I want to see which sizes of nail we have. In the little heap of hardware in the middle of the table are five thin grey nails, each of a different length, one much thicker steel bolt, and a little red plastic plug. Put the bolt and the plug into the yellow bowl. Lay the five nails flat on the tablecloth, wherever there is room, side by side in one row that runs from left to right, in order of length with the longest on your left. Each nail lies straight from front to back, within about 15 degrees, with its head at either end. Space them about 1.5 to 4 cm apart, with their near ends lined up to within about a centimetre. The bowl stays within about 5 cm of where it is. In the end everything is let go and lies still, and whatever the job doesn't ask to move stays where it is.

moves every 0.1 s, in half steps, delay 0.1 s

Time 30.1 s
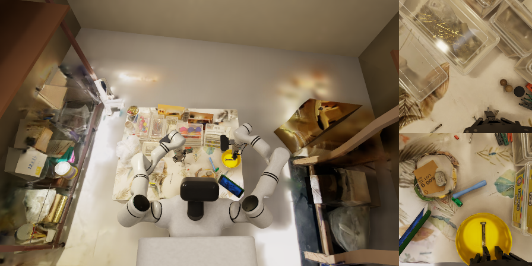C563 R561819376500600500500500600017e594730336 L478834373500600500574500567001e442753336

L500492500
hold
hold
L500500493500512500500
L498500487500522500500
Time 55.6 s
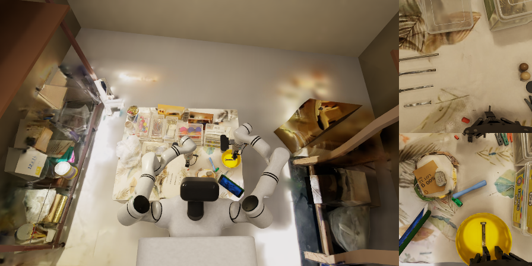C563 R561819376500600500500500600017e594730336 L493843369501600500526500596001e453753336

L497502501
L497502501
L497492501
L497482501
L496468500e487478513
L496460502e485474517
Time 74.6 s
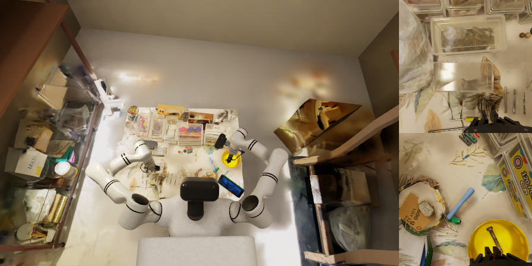C563 R557824371499600500541500591010e593733335 L441818349500600500599500488013e399738320

R519564500498492499491
R505564499
R499546497
R499530497
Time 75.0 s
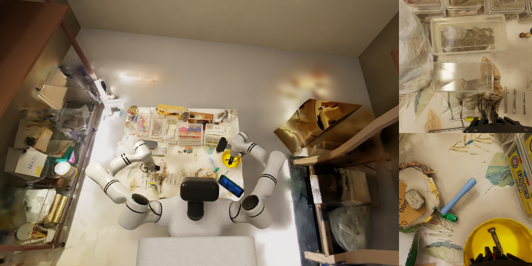C563 R559835371500600500538500593010e593738334 L441818349500600500599500488013e399738320

R500518500
R503514499
R502508501501500498514
R502504501501500498509
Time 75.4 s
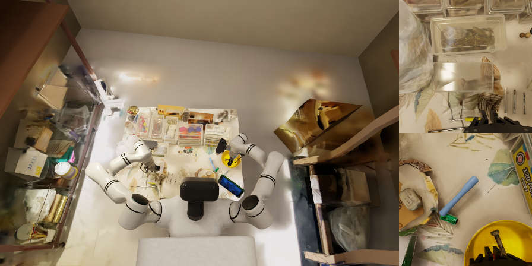C563 R559838371500600500538500592011e592740334 L441818349500600500599500488013e399738320

R500502500500500500506
hold
hold
hold
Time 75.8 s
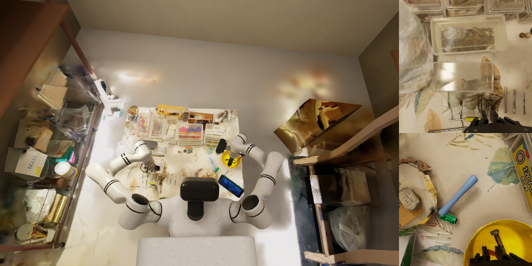C563 R559838371500600500538500592018e592740334 L441818349500600500599500488013e399738320

R500490500
R500478500
R502448501
R501426503
R502420504
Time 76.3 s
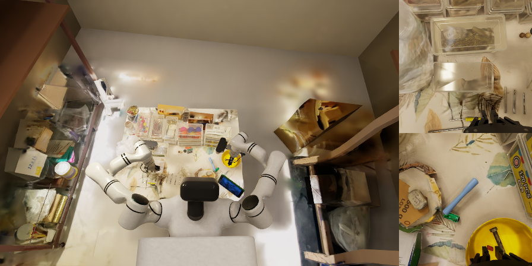C563 R559829371500600499538501592018e594736334 L441818349500600500599500488013e399738319

R503424502
R503456502e505486499
R502486504e501504498
R504502498
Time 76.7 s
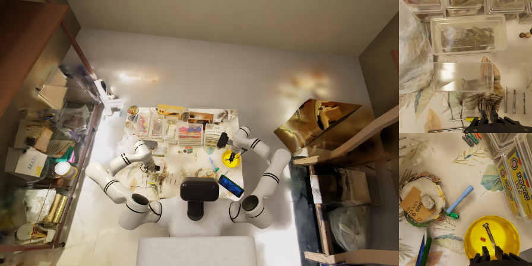C563 R559819371500600500538500592018e595731334 L441818349500600500599500488013e399738319

hold
hold
hold
hold
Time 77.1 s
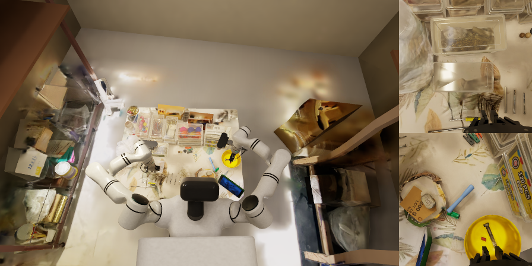C563 R559819371500600500538500592018e595731334 L441818349500600500599500488013e399738319

hold
hold
hold
hold
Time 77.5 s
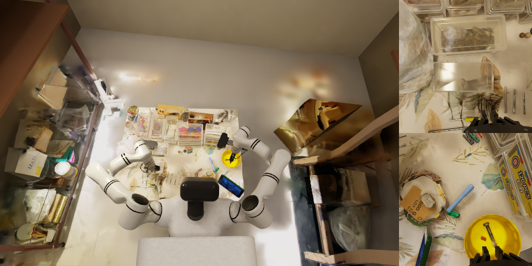C563 R559819371500600500538500592018e595731334 L441818349500600500599500488013e399738319

hold
hold
hold
hold
